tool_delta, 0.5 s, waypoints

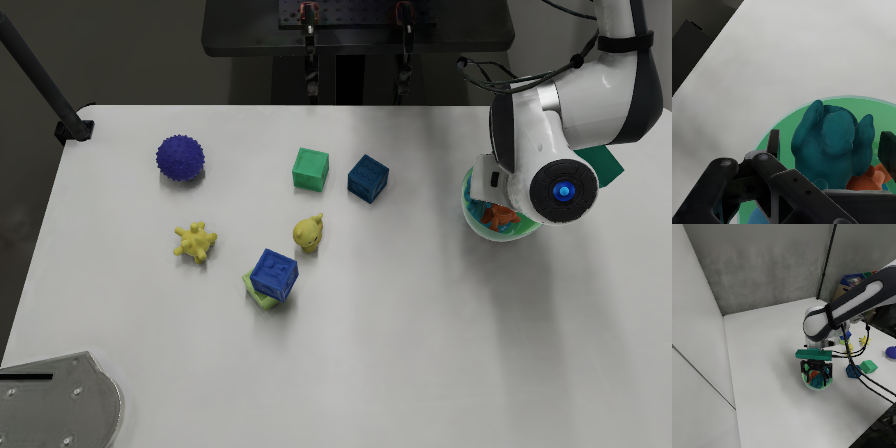R 312 761 475, 20 81 55, 61 34 -72, 73. Camera 836, 0 89 46, 100 0 0

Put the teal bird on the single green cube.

R499499499500499500459
